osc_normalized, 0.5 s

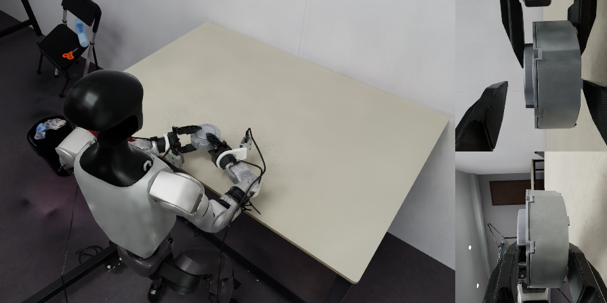R 316 -16 87, 47 88 -5, -3 -4 -100, 42. L 312 17 92, 74 -68 -4, -4 2 -100, 65. Camera -327 -442 877, 59 33 -74, 48 -88 -1

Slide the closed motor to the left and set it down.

[-0.001, -0.001, 0.003, 0.005, -0.002, -0.004, 0.52, -0.003, 0.004, -0.004, -0.006, 0.000, 0.011, 0.52]
